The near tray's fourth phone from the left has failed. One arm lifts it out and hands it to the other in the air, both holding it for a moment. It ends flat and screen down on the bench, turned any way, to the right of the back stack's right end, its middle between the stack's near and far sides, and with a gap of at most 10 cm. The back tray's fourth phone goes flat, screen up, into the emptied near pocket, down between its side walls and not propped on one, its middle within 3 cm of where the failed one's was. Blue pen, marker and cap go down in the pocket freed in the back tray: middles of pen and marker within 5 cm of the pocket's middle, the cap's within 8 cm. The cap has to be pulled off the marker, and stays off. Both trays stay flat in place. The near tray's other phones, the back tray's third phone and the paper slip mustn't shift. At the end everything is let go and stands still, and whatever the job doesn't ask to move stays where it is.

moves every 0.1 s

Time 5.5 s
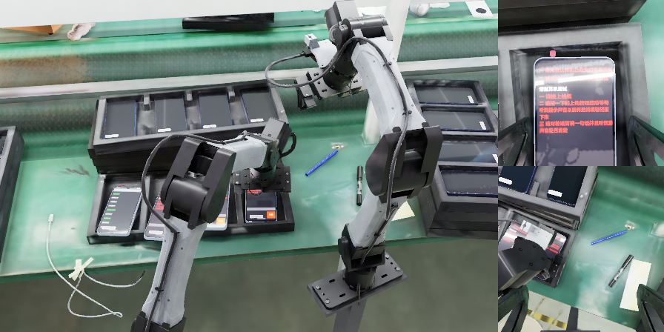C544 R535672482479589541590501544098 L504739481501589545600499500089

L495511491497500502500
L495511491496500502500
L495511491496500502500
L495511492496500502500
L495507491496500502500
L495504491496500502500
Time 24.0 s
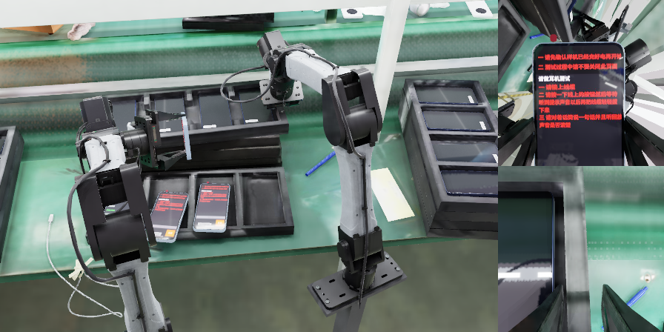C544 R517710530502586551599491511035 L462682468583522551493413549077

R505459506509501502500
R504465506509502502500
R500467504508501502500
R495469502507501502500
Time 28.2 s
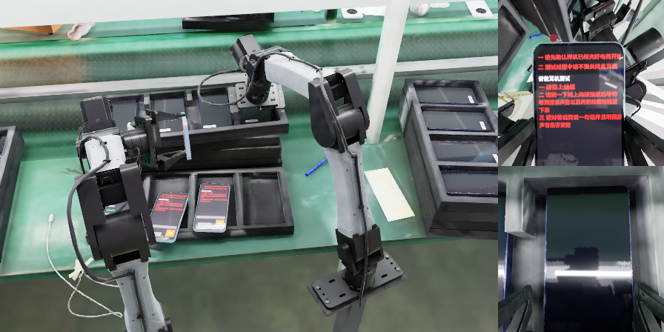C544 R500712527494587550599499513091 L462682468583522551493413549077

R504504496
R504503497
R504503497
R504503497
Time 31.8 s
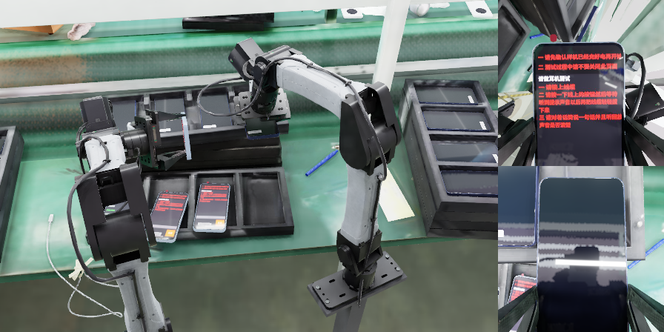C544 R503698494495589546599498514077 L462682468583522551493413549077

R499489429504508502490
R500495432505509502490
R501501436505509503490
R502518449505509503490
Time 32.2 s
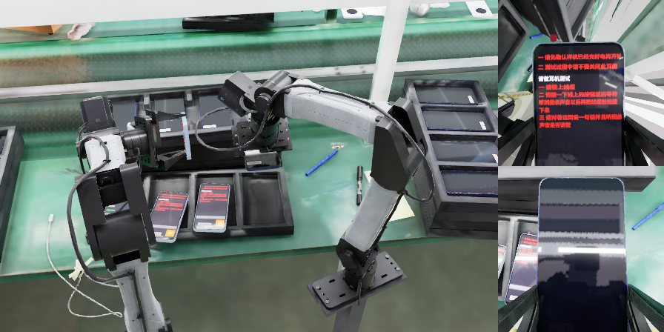C544 R502699472496589546599497513077 L462682468583522551493413549077

R503532461505509503490
R502546481505508502490
R499553496505507502490
R498549511505505501490
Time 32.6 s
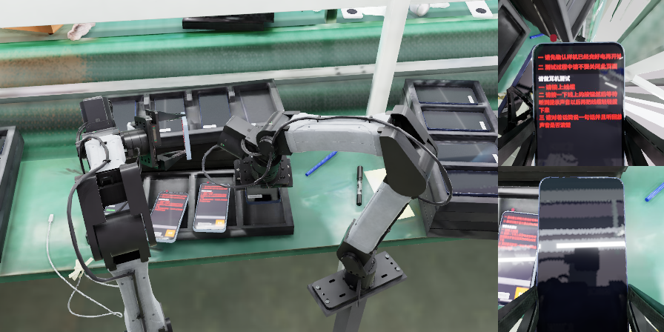C544 R503717462496588547600500507077 L462682468583522551493413549077

R498544519504503499490
R497537522503501498490
R500534522502500496490
R499523514501498496490
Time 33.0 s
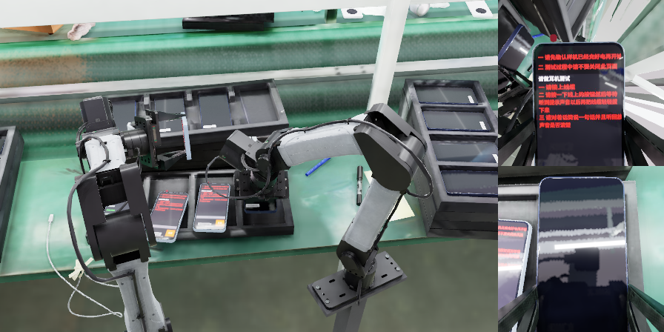C544 R503730468497587549600502504077 L462682468583522551493413549077

R498516507501498496490
R497508503501498498490
R496504503
R496502503
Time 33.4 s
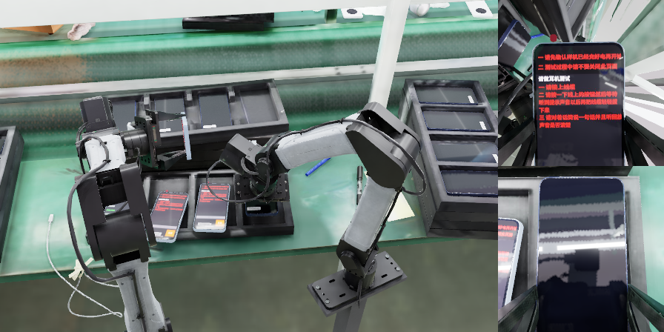C544 R503733469498587549600500505077 L462682468583522551493413549077

R496501503
R496501503
R496501503
R496500502
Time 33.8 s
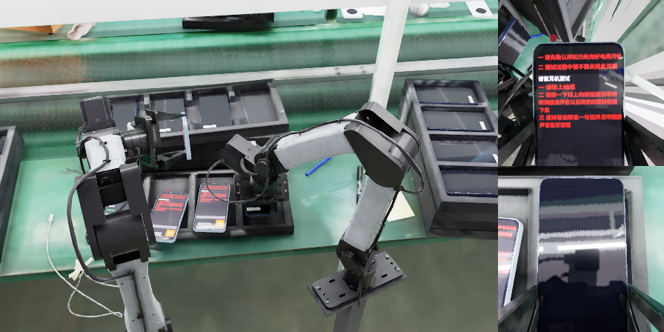C544 R503734469498587549600499505077 L462682468583522551493413549077

R497499502
R497497502
R497497502
R498497502
R498497502
R498497502
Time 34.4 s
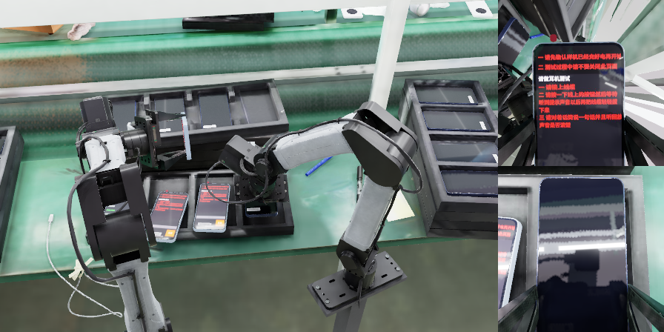C544 R503734469498587549600499505077 L462682468583522551493413549077

R498497502
R498497502
R498497502
R498498501
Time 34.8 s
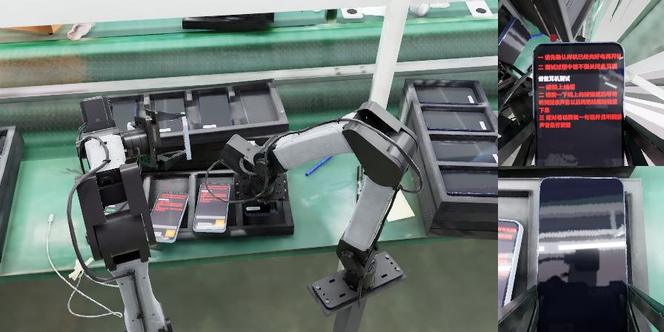C544 R503734469498587550600499505077 L462682468583522551493413549077

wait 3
R500501500
R501503500
R503507500500499500490
R506511499
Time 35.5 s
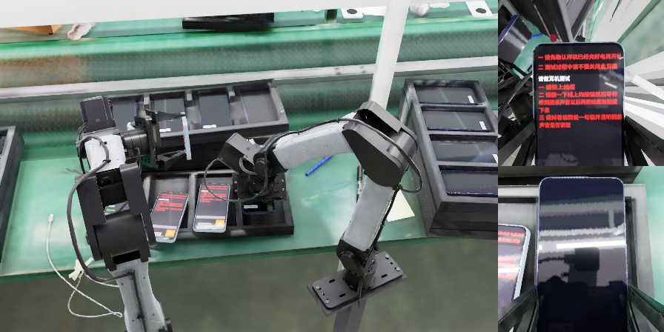C544 R501733471495586552600502506077 L462682468583522551493413549077

R509516496498498498490
R513522493497498496490
R514524493497499495490
R513524493497499496490
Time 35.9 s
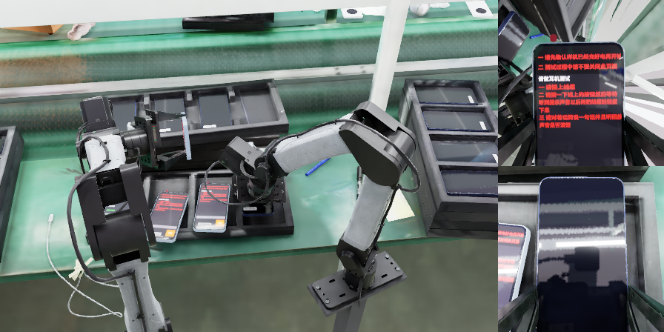C544 R501736471494585552600502507077 L462682468583522551493413549077

R512523494497499496490
R512521494497500496490
R512519493496500496490
R512517493497500496490
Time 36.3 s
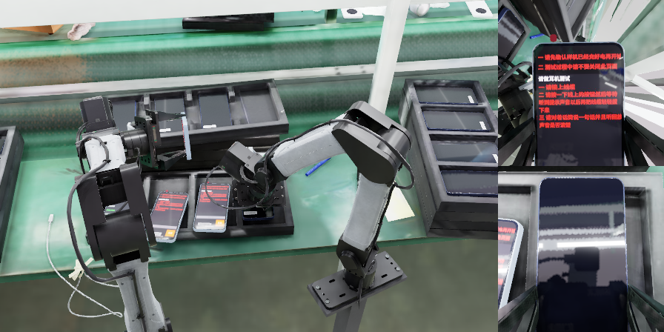C544 R501739471495585552600501508077 L462682468583522551493413549077

R512514494497500497490
R512513494497500497490
R512512494497500497490
R512512493497500497490
R512512493497500497490
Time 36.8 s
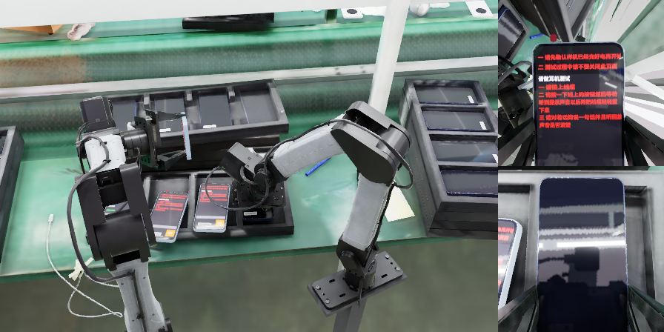C544 R501740471495585552600502508077 L462682468583522551493413549077

R512512493497500497490
R512511493497500497490
R511511493497500496490
R511509494497500496490
R511507494497500496490
R511502494497500497490
R511498494497500497490
R510495494497500497490
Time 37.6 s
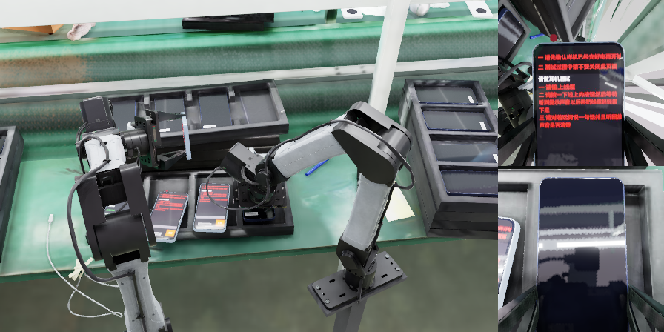C544 R503740470496586551600500507077 L462682468583522551493413549077

R508493495497500498490
R501492499
R498490501
R497490501501500503490
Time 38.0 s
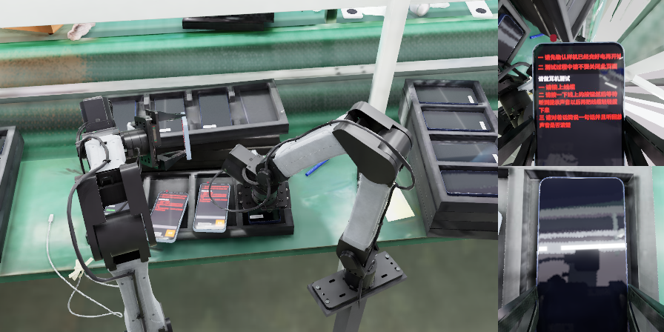C544 R505740469499587549600497507077 L462682468583522551493413549077

R497490501501500503490
R497490501
R497491501
R496492501
R498496500
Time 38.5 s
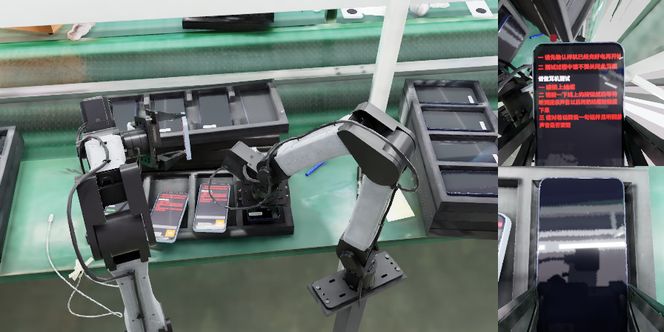C544 R504738469498586551600499507077 L462682468583522551493413549077

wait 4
R501502499
R503504499499501499490
R505507499
R506511498
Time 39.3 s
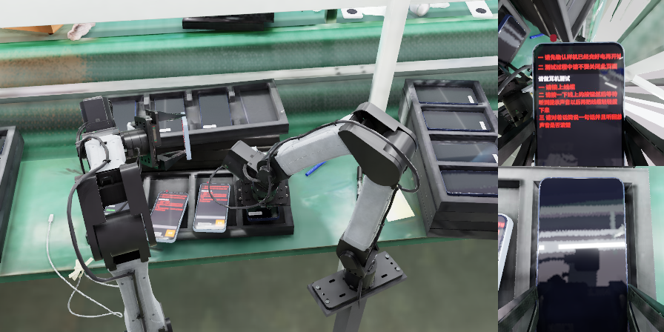C544 R504738469497586550600499507077 L462682468583522551493413549077

R505514498
R506518497
R507519496498501497490
R507520496497501496490
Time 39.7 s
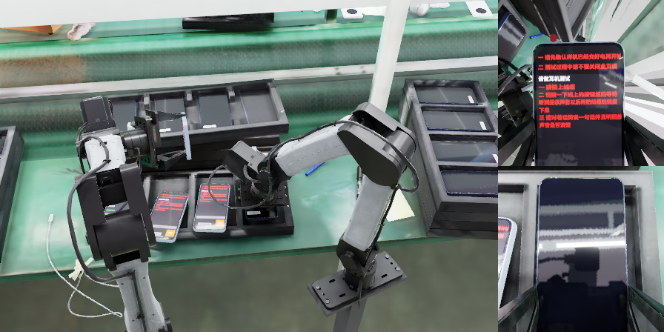C544 R503739470495586551600501507077 L462682468583522551493413549077

R506518497498501497490
R505515497498501498490
R507514497498501497490
R508515496498501497490
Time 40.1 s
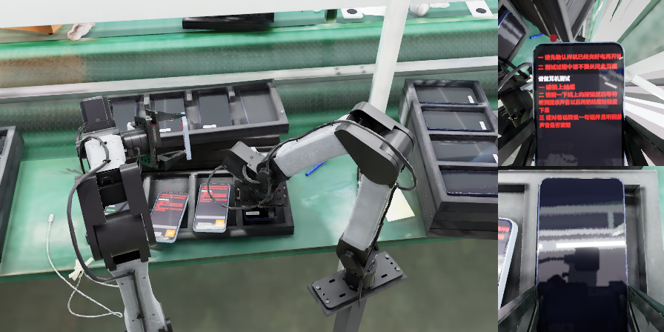C544 R502739470495585552600502507077 L462682468583522551493413549077

R508515496498501497490
R508515496498501497490
R508515495497501496490
R508512496498501497490
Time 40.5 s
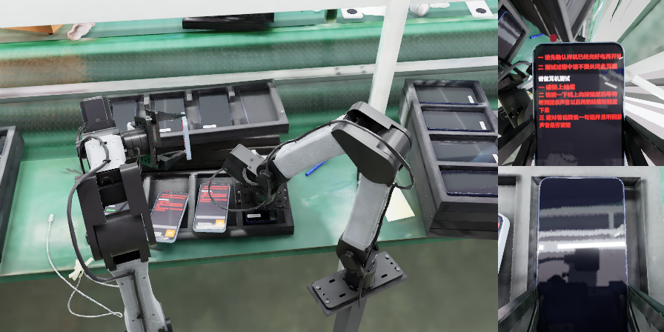C544 R503741470497586551600500507077 L462682468583522551493413549077

R504507498
R502503499
hold
hold
hold
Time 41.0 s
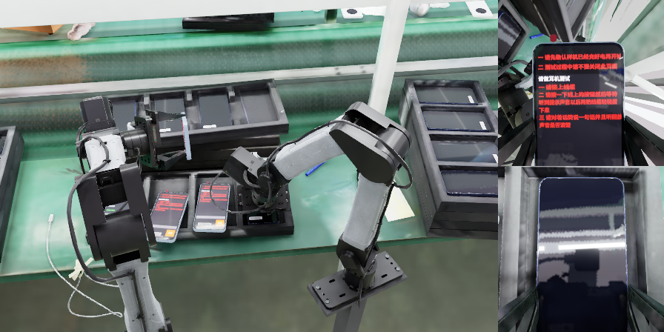C544 R504742469498587550600499506077 L462682468583522551493413549077

R500500500500500500514
R500501500500500500512
R500500500500500500509
hold
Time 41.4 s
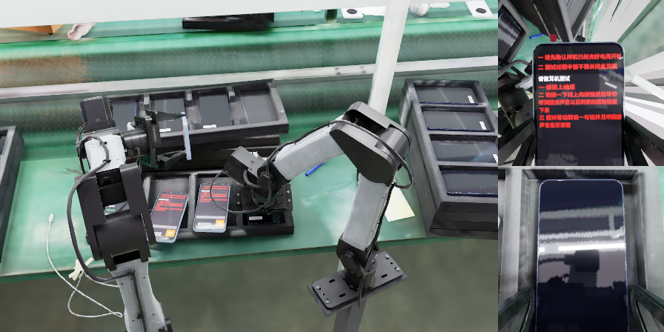C544 R504742470498586550600499506087 L462682468583522551493413549077

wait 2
R499499500
R498497501
R496490502500499501500
R494484503
R497472503
R499461504501500502500
R510457513501503503500
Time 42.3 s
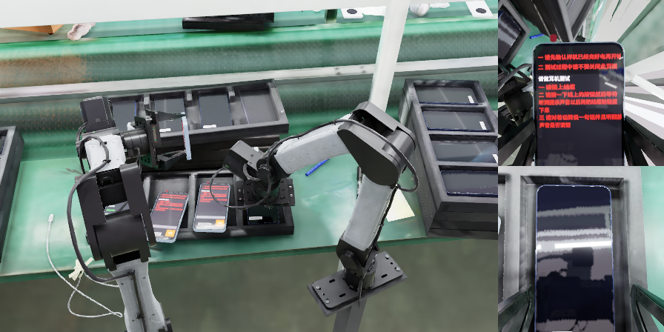C544 R506737470501587549600497504087 L462682468583522551493413549077

R520459521501506504500
R536470532499510503500
R545479538498511503500
R551486542497511502500
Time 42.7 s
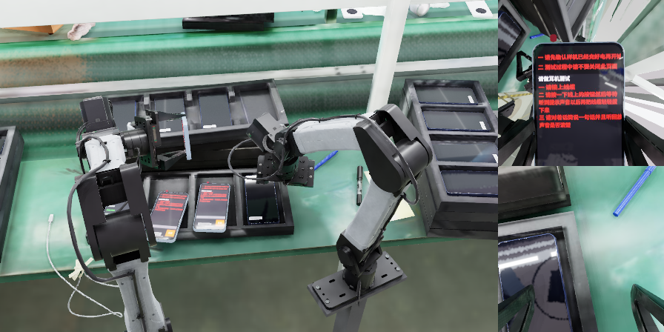C544 R522730481509588547599499485087 L462682468583522551493413549077

R552487542496510502500
R547489544496510503475
R543495545495510502475
R530506546494510502466
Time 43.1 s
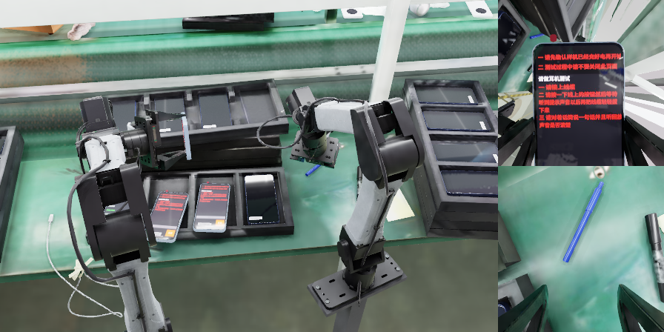C544 R541729496516590541593499465057 L462682468583522551493413549077

R519511548495510502477
R506516543496508503489
R501518538498507503500
R496514527500505503500
